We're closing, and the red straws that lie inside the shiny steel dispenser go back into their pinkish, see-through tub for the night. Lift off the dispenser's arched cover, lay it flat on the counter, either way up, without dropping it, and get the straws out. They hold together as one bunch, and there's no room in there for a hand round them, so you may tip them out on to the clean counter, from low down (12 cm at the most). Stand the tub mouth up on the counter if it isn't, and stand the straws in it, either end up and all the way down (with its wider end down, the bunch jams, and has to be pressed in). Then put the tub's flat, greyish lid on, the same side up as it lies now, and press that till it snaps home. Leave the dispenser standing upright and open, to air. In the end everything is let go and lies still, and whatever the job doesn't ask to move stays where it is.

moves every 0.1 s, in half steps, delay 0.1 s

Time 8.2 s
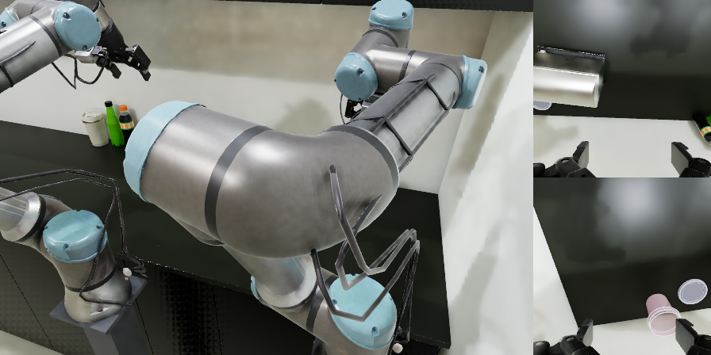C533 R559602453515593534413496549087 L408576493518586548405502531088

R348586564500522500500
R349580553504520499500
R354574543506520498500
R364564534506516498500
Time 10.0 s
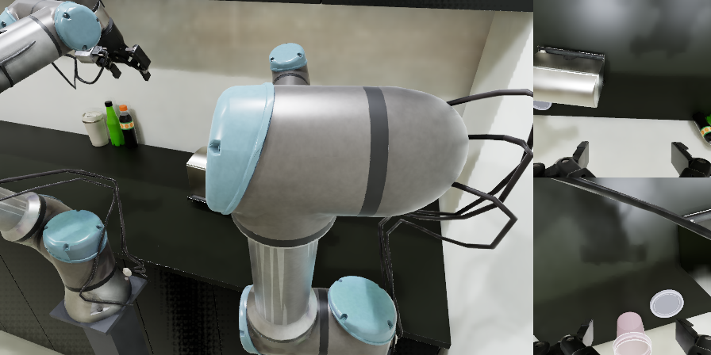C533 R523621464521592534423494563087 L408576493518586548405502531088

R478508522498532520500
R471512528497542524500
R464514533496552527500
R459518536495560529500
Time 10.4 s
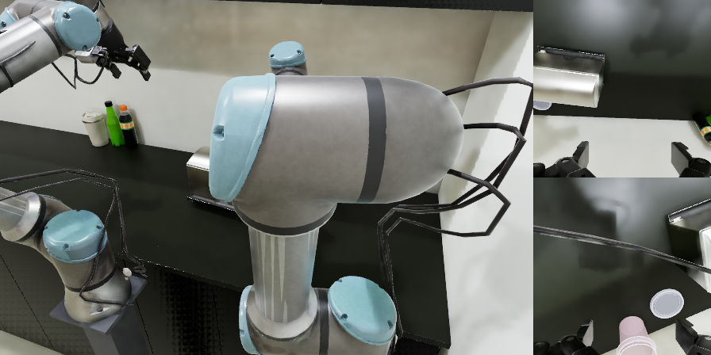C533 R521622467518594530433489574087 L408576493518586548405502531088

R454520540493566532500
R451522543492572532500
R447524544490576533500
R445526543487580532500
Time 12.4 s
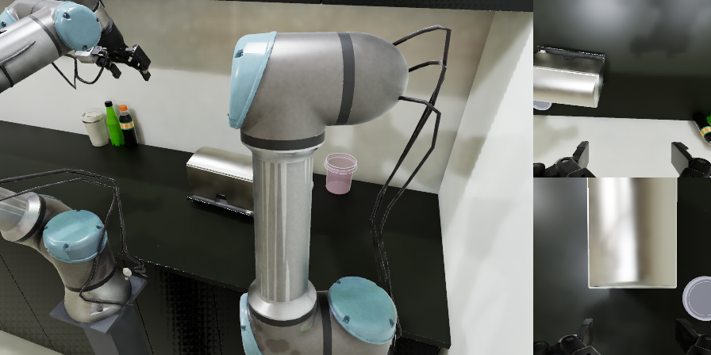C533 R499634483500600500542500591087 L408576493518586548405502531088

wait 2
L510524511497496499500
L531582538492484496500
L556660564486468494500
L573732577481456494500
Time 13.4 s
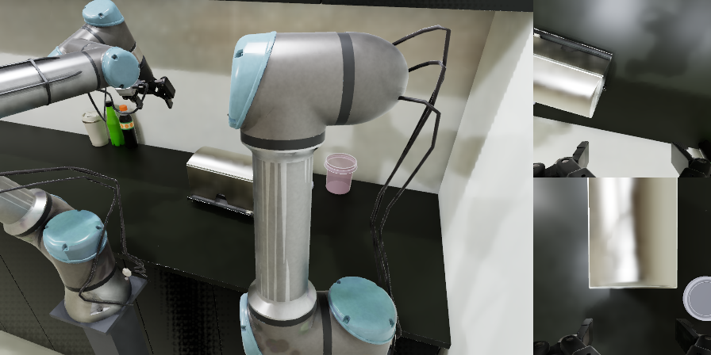C533 R499634483500600499542500591087 L417607503511589543401508510088

L514584510496484499500
L508546504497492499500
L504524501
L503512501
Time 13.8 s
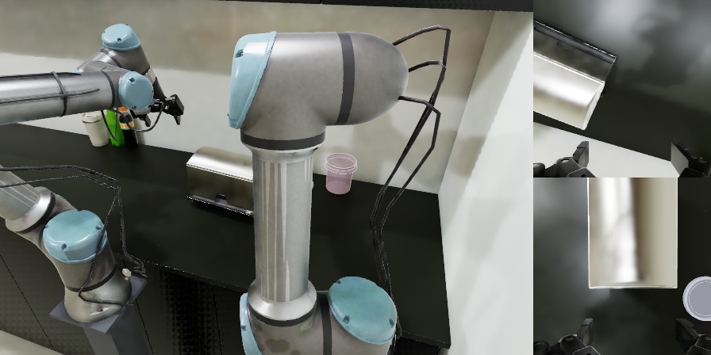C533 R499634483500600500542500591087 L419617504509590542400509503088

L502506499
hold
hold
hold
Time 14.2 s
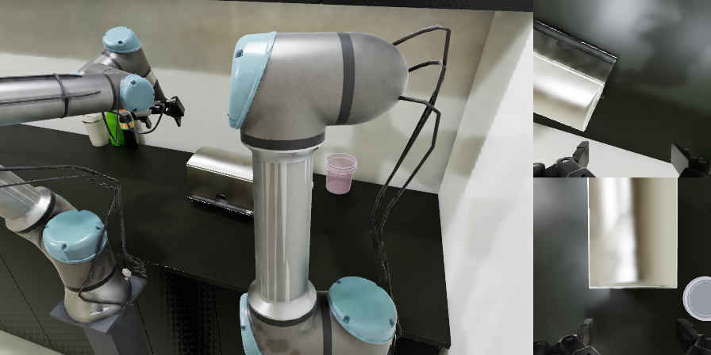C533 R499634483500600500542500591087 L419618504509590542400509503088

hold
L501500502498496501500
L504502505495490497500
L509508508490478495500
L515512514482464489500
L521520519477450487500
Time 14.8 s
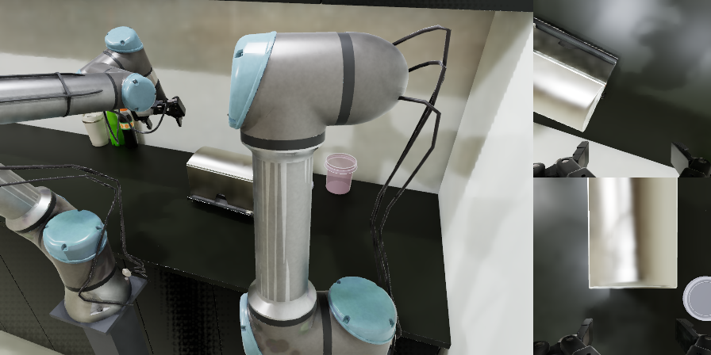C533 R499634483500600500542500591087 L420618505508591541400510499088

L526526523469436483500
L530532526465426482500
L533538529463416483500
L533544531461408483500
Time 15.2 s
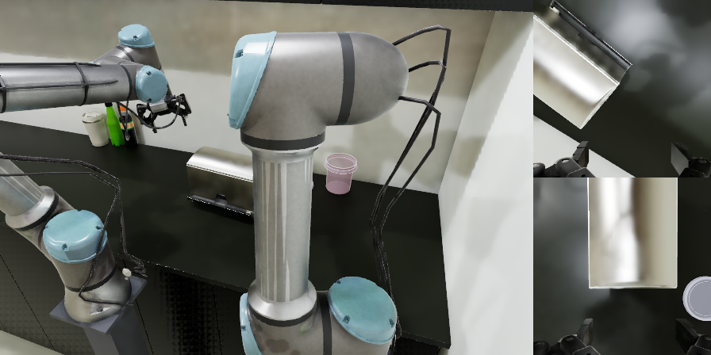C533 R499634483500600500542500591087 L423621507506595531405515473088

L534546533460404488500
L532548534461404490500
L529548533462406493500
L527548531467412496500
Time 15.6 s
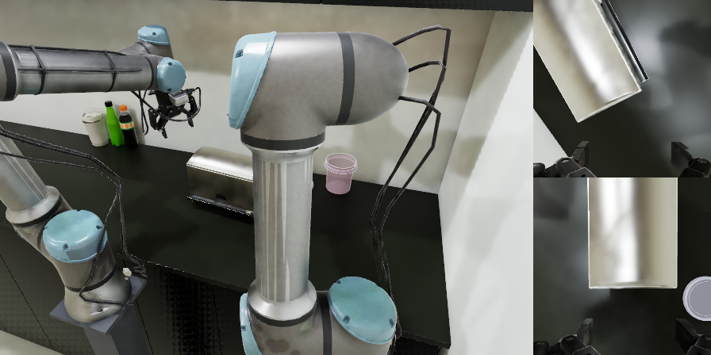C533 R499634483500600500542500591087 L428628511502599515427511433088

L523542526470422497500
L518536522477436499500
L512526517483452499500
L508518512489470499500
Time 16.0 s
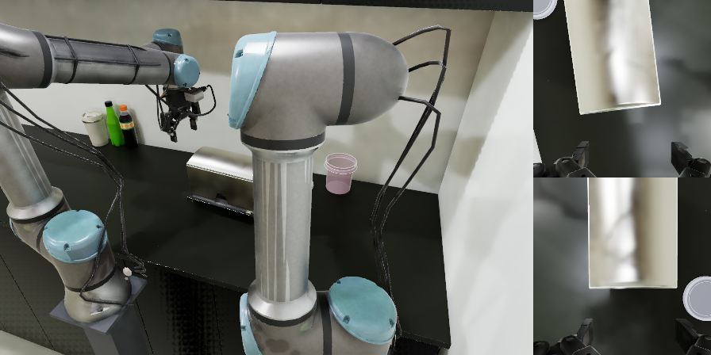C533 R499634483500600500542500591087 L430633514500600503451503413088

L502510508494482500500
L501504504496490501500
hold
hold
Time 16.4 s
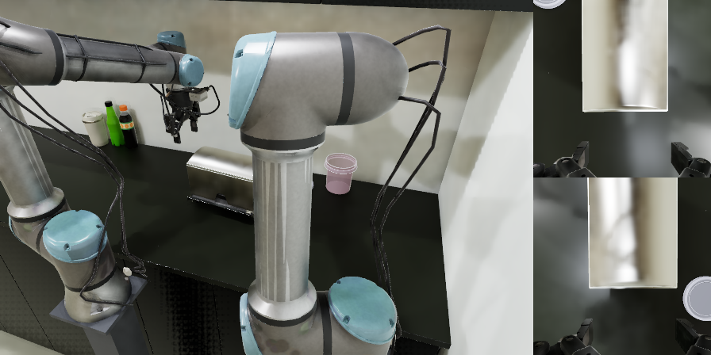C533 R499634483500600500542500591087 L431634515500600500458500409088

hold
hold
hold
hold
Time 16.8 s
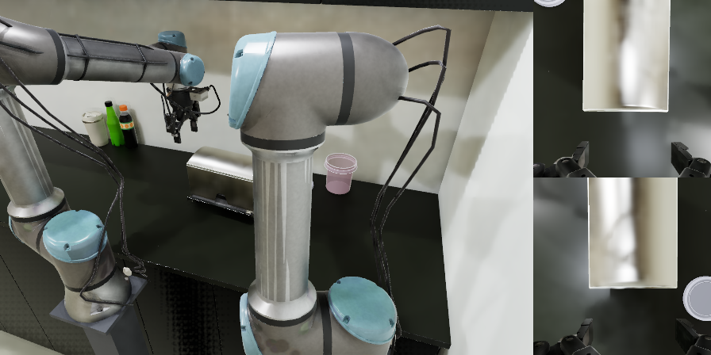C533 R499634483500600500542500591087 L431634515500600500458500409088

R497508503500500500460 L502510499502502499460
R495516504500500500460 L506520498500502500460
R494524506500500500460 L508528498500502500460
R492530507 L510532497
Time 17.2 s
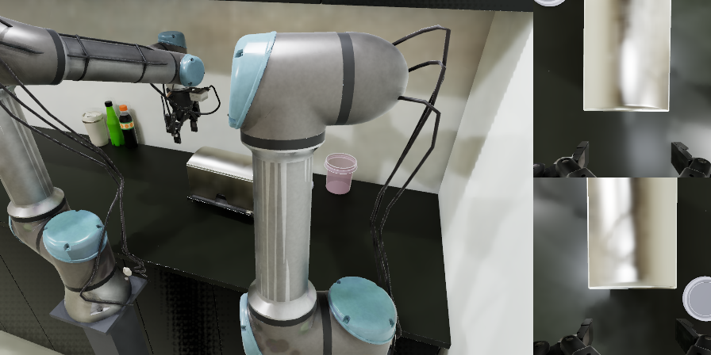C533 R499635484500600500542500591078 L431635515500600500458500409081

R489530506500500500461 L511534496500500500460
R489530506500500500476 L511532496500500500475
R490526503500500500491 L511530496500500500490
R490526503500500500492 L509528495500500500492
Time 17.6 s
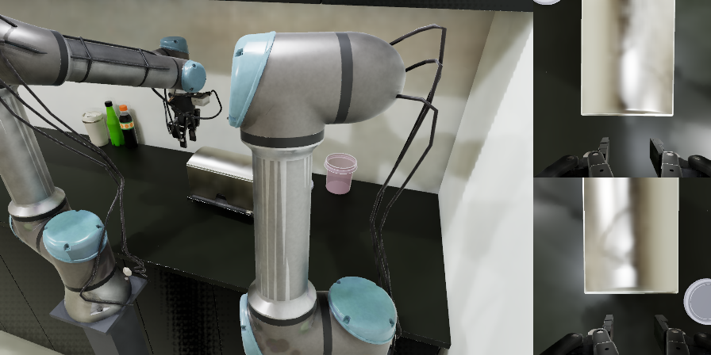C533 R498638484500600500543500591043 L432639515500600500458500409045

R492522502 L509524495500500500495
R492522502 L507522496
R492520502 L507520496
R494518502 L507520496
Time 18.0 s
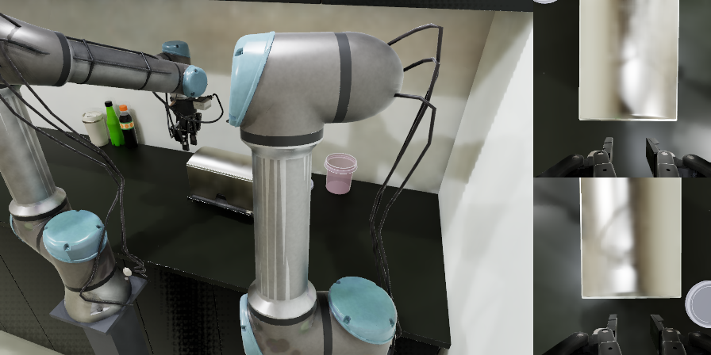C533 R497641485500600500543500590039 L433641515500600500458500409040

R494516502 L505518496
R494514502 L506516498
R494514502 L506514498
R494512500 L506514498
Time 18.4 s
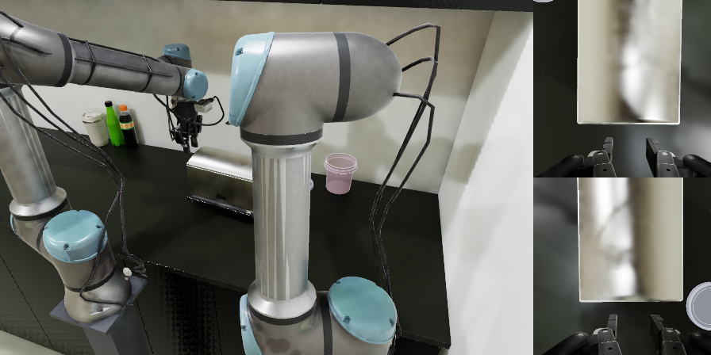C533 R497642485500600500543500590039 L433643515500600500458500409040

R494512500 L505512496
R496512499 L505512496
R496510499 L503510497
R496508499 L505508496
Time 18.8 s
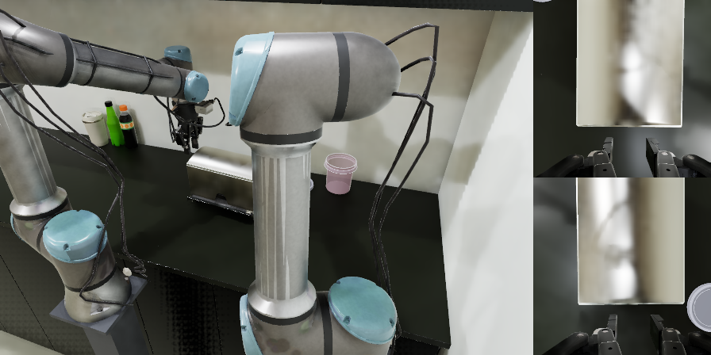C533 R496643485500600500543500590039 L434644515500600500458500409040

R494506502 L505506496
R492504502 L507504496
R490504503 L509504495
R492502502 L507502496
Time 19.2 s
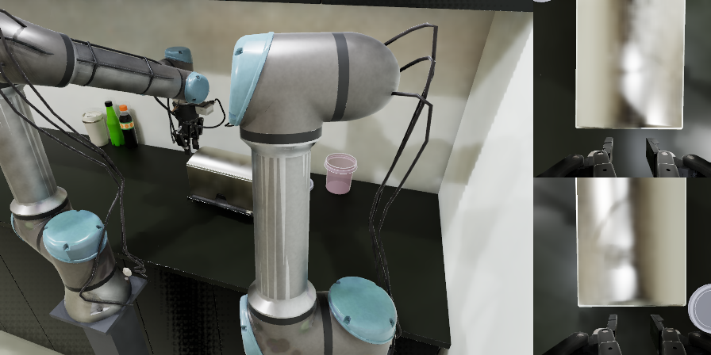C533 R496644486500600500543500590039 L434645514500600500458500409040

R492500502 L507502496
R492500502 L507502496
R492500502 L507502496
R493500504 L507502496
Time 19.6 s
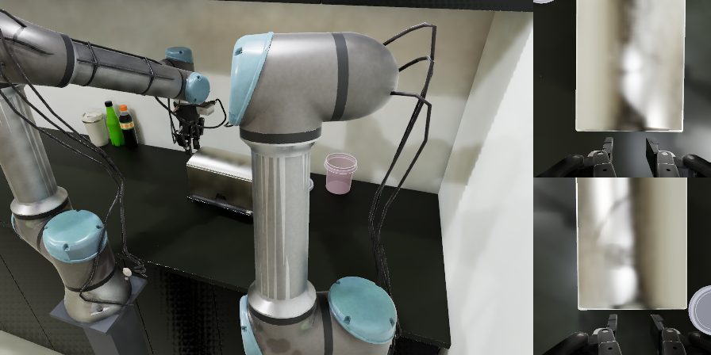C533 R495644486500600500543500590039 L435645514500600500458500409040

R495500504 L507502496
R496500501 L505502496
L503502497
L503502497
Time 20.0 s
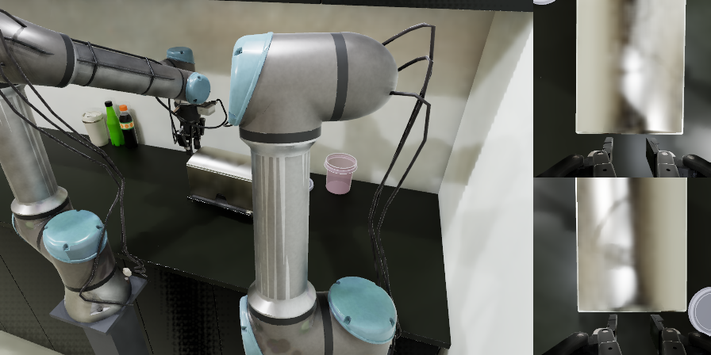C533 R494644486500600500543500591039 L436645514499600500458500409040

L501502497
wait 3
R496500501 L504500499
R496500501 L504500499
R496500501 L504500499
R496500501 L504500499
R496500501 L504500499
R496500501 L504498499
R496500501 L504498499
R496500501 L504498499
R496500501 L504498499
R496500501 L504498499
R496488501 L504486499
R494476502 L506474498
R497460524 L506460519
R498448545 L507446542
R498440566 L508440563
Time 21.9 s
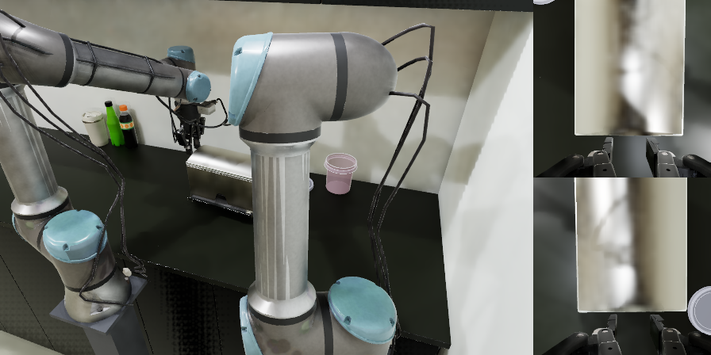C533 R494641487501600499543500590039 L436642515499600500458500409040

R499438580 L508438577
R498452566 L508452563
R496466547 L508466544
R497480528 L506480525
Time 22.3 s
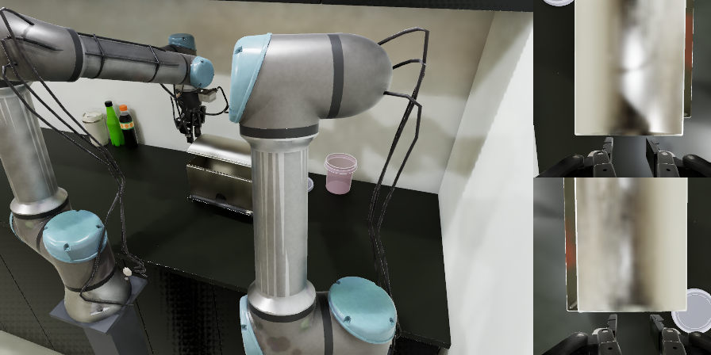C533 R495635495501600499543500591039 L436636523499600500458500409040

R497488516 L506488511
R496494508 L506494504
R496496506 L505496503
R495496504 L504496501
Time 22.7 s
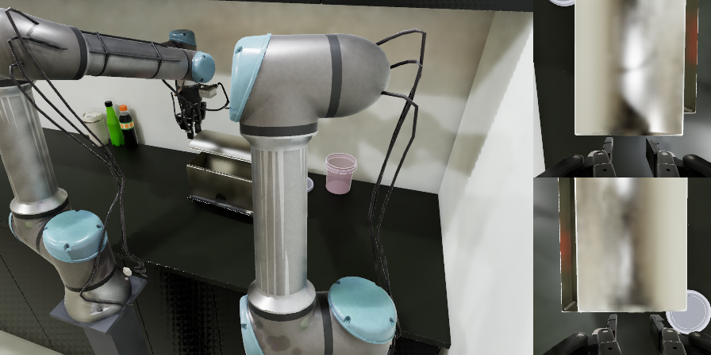C533 R495634497501600499543500591039 L436635524499600500458500409040

R495498504 L504498501
R496498514 L506498511
R496500527 L505500523
R495502537 L507502534
R498504545 L507502542
R497504549 L507504546
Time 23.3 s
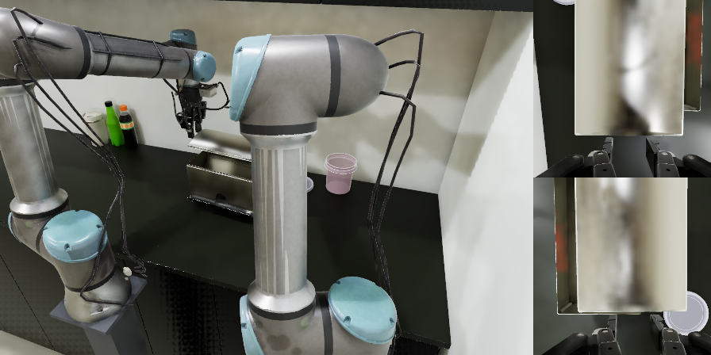C533 R495634500501600499543500591039 L436635527499600500458500409040

R496504547 L507504542
R496504547 L506504544
R496504547 L506504544
R497504549 L507504546
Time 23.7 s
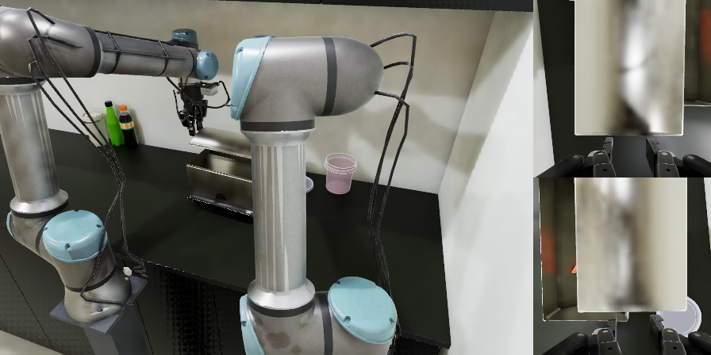C533 R495635505501600499543500590039 L436636533499600500458500409040

R498504551 L507504548
R498504551 L507504548
R498502547 L508502544
R496502547 L508502544
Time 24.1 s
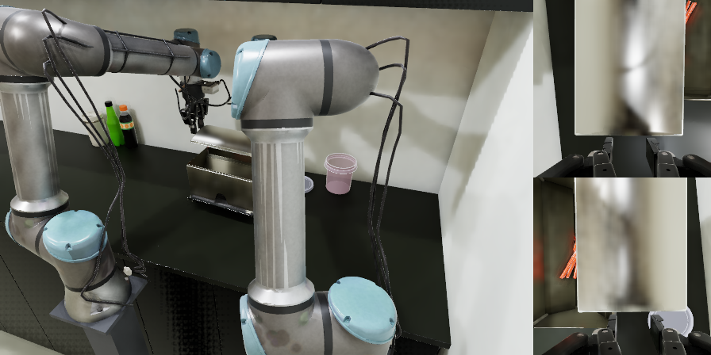C533 R495635511501600499543500590039 L436636538499600500458500409040

R496504547 L506502544
R497504549 L507504546
R497504549 L507504546
R498504551 L507504548
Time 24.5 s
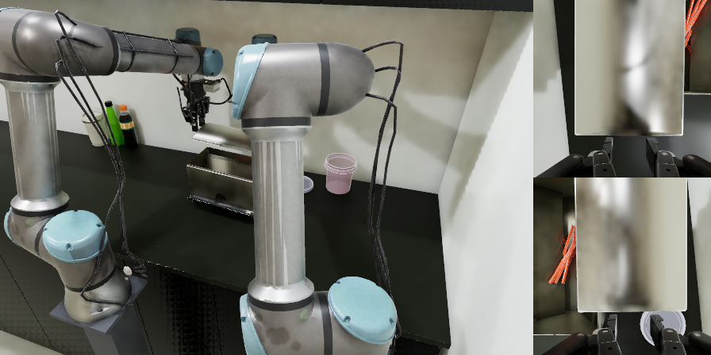C533 R495636516501600499543500590039 L437637544499600500458500409040

R498504547 L506504544
R496512541 L506512538
R497522537 L507522534
R496530533 L505530530
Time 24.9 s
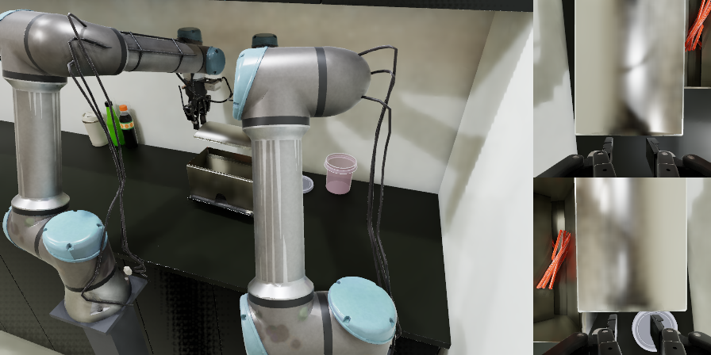C533 R495637522501600499543500591039 L437638549499600500458500409040

R497536530 L507536527
R497538530 L507538527
R497540530 L507538527
R497538528 L506538525
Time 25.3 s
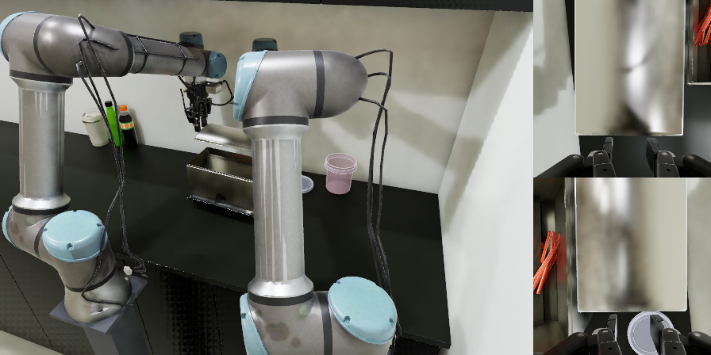C533 R495642525501600499543500591039 L437643552499600500458500409040

R497540522 L506540519
R497542516 L506542513
R497546509 L504544507
R496548506 L505548503
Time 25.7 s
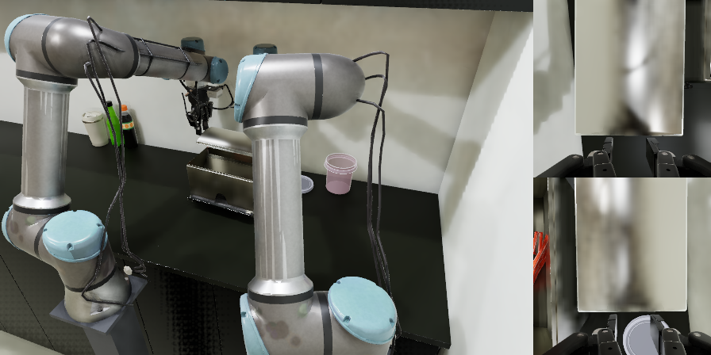C533 R496647527501600499543500590039 L437647555499600500458500409040

R495550504 L504550501
R495550504 L504550501
R496550501 L504550499
R496546501 L504546499
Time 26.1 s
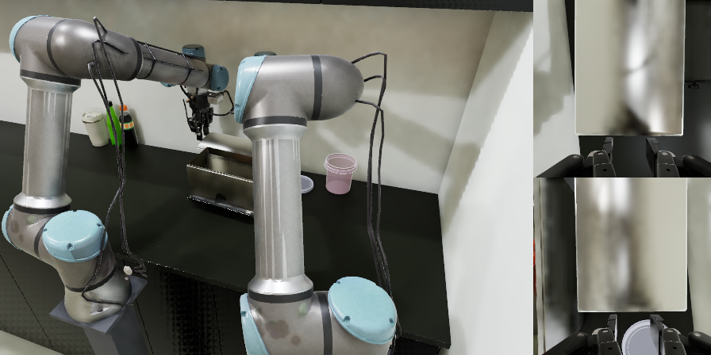C533 R496652527501600499543500590039 L437653555499600500458500409040

R496546501 L504546499
R496546501 L504546499
R496548501 L504548499
R496550501 L504548499
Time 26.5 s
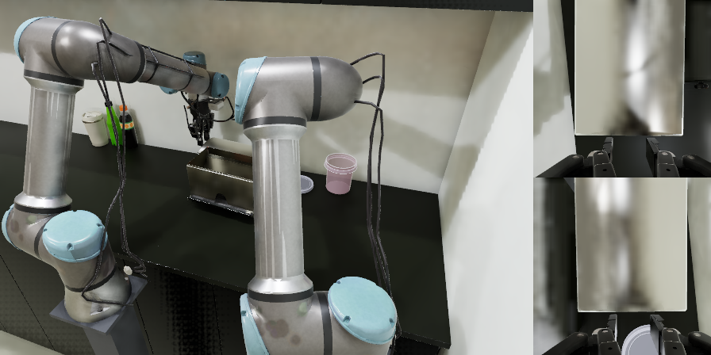C533 R496658527501600499543500590039 L437659555499600500458500409040

R496550501 L504550499
R496550501 L504550499
R496550501 L504550499
R496546501 L504546499
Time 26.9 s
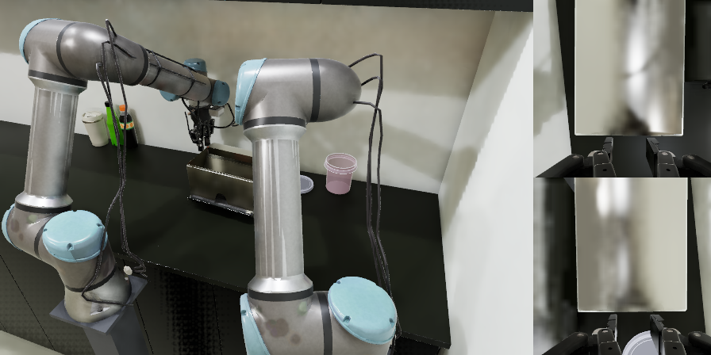C533 R496664527501600499543500590039 L437665555499600500458500409040

R496544501 L504546499
R496544501 L504544499
R496542501 L504542499
R496538501 L504538499
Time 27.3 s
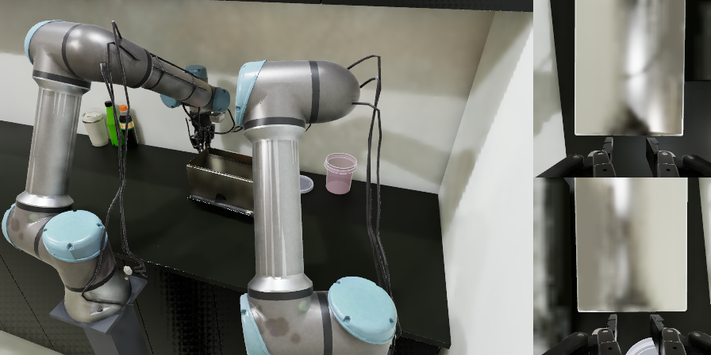C533 R496669527501600499543500590039 L437670555499600500458500409040

R496536501 L504536499
R496532501 L504532499
R496530501 L504530499
R496526501 L504528499
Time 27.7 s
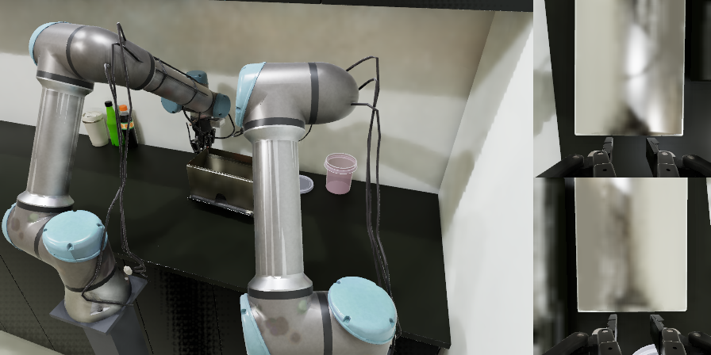C533 R496674527501600499543500590039 L437674555499600500458500409040

R496524501 L504524499
R496522501 L504522499
R496520501 L504520499
R496518501 L504518499
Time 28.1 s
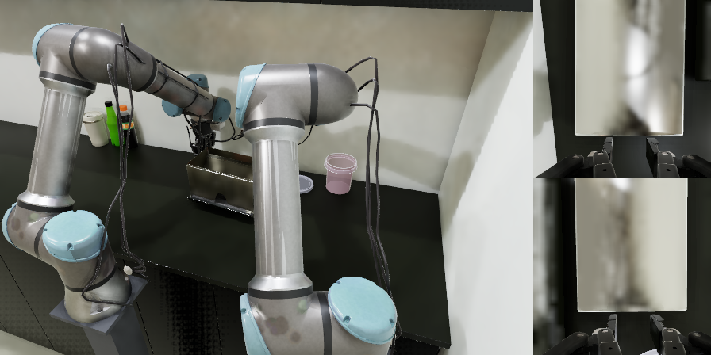C533 R496676527501600499543500590039 L437677555499600500458500409040

R496516501 L504516499
R496514501 L504514501
R496514501 L504514501
R496512501 L504512499
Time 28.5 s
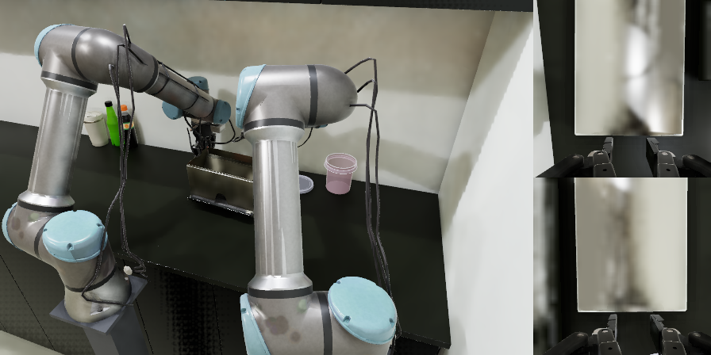C533 R496678527501600499543500590039 L437679555499600500458500409040

R496510501 L504512499
R496508501 L504510499
R496508501 L504508499
R496508501 L504508499
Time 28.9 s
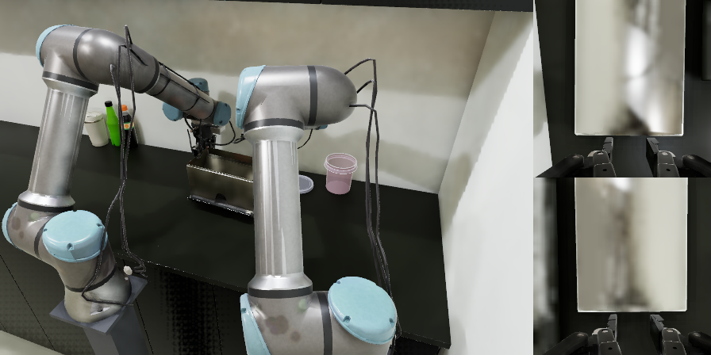C533 R496679527501600499543500590039 L437680555499600500458500409040

R496508501 L504508499
R496508501 L504508499
R496508501 L504508499
R496508501 L504508499
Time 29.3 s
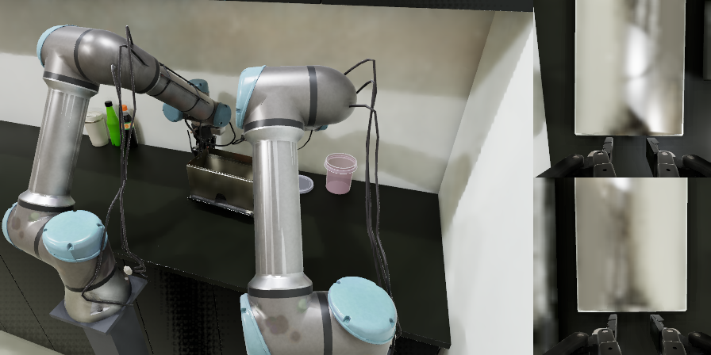C533 R496680527501600499543500590039 L437681555499600500458500409040

R496508501 L504510499
R496508501 L504510499
R496508501 L504508499
R496506501 L504506499
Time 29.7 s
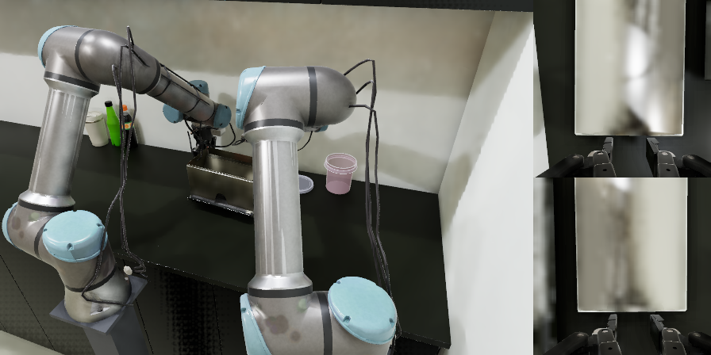C533 R496681527501600499543500590039 L437682555499600500458500409040

R496504501 L504504499
R496502501 L504502499
R496502501 L504502499
R496500501 L504500499
R496500501 L504500499
R496500501 L504500501
R496500501 L504500501
R503494497 L497494503
R513490494 L488490508
R512454492 L487454506
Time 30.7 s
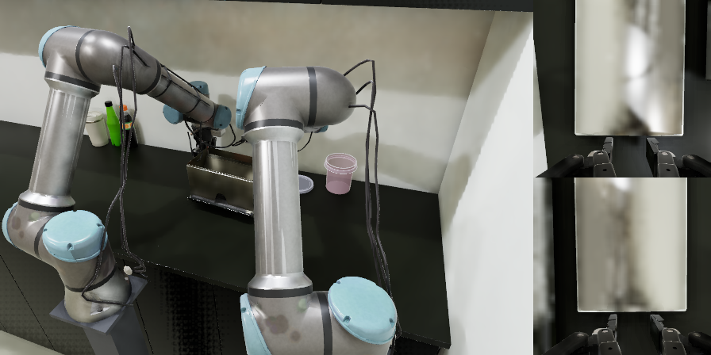C533 R495682527500600499542500591039 L437683555499600500458500409040

R513418494 L485420507
R513388494 L487386504
R509368495 L490366503
R507356496 L492356501
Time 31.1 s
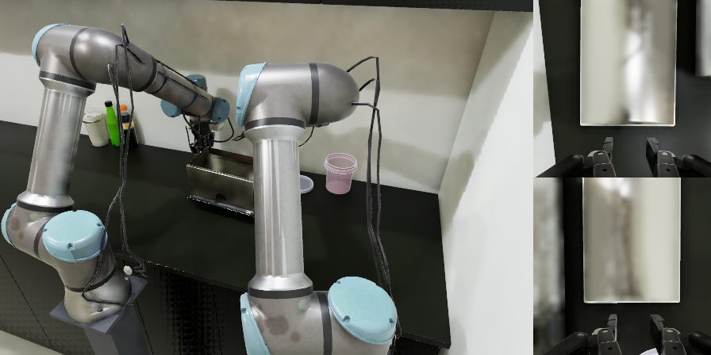C533 R496673526500600499542500591039 L436674555499600500458499409040

R504352494 L492352501
R503358478506500513490 L498356482496500487490
R503366463512500525490 L504360461489500474490
R504372446519500538490 L509364444483500461490
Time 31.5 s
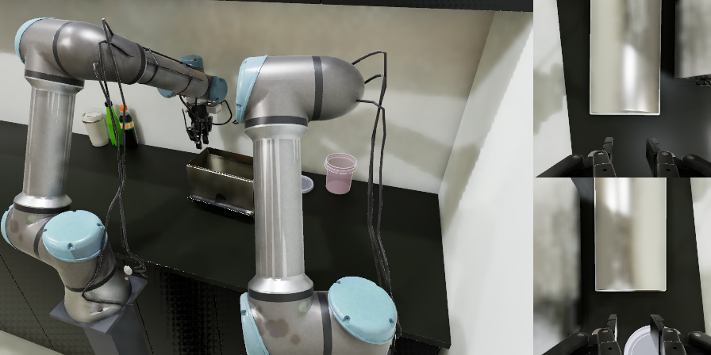C533 R497655525498600501542500591039 L435657554502600499458500409040

R502378436521500546490 L511366431479500454490
R497408440519500540500 L512396433483500459494
R493436446516500530500 L509426438486500469500
R487462454511500522500 L507454443491500478500
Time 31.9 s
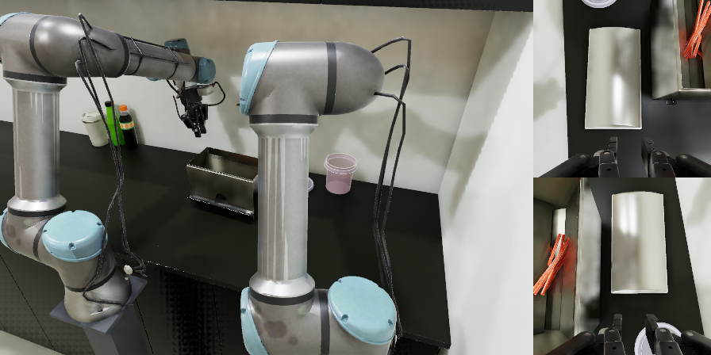C533 R496643518481598508542501591029 L437643546519598491458500409030

R484478457507500515500 L504476446493500485500
R483486461506500511500 L502486449496500487500
R481490462506500511500 L503492451496500489500
R482492464505500509500 L502494453497500490500
